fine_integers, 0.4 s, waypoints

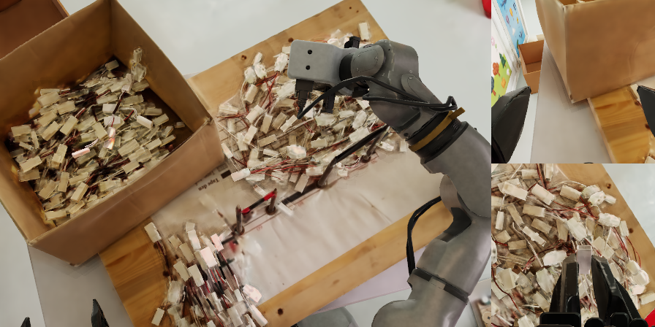R 365 -241 120, 44 22 -87, 76 -60 24, 10. L 231 215 147, 92 -23 -32, -24 -97 1, 82. Camera 107 19 873, 25 -14 -96, -48 -87 0
36540,-24081,11988,26856,13999,7954,1044,23106,21545,14664,24212,-2847,17321,8180

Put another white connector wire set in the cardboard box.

36401,-20751,17142,25819,15577,9087,0,23112,21572,14674,24214,-2835,17328,8180
